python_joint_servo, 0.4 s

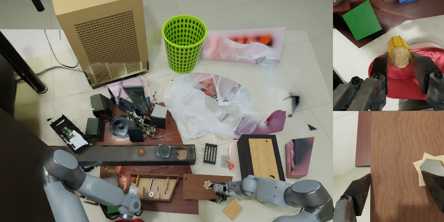R joints 21 36 -119 87 44 17 -20, 320 -232 119, 1 57 -82, 100 -2 0, 69. L joints -26 -56 118 -122 -142 -5 -55, 216 215 158, 2 18 -98, -19 -97 -18, 27. Camera 74 -16 1528, 48 3 -88, 2 -100 -2
right.servo_j([0.358, 0.623, -2.069, 1.521, 0.760, 0.304, -0.356])
right.gripper.move(0.069)
left.servo_j([-0.445, -0.969, 2.062, -2.132, -2.483, -0.084, -0.957])
left.gripper.move(0.027)

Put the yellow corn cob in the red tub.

right.gripper.move(0.050)
left.servo_j([-0.360, -0.971, 2.126, -2.198, -2.400, -0.213, -1.002])
left.gripper.move(0.016)
